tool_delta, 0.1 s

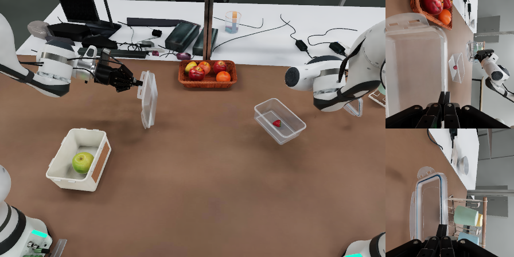R 632 704 816, 82 42 38, 39 -91 15, 1. L -218 655 766, 93 36 2, 36 -93 1, 2. Camera 863, 0 78 63, 100 0 0

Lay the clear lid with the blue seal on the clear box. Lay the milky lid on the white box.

R520509501481504501499 L507497508485503500498
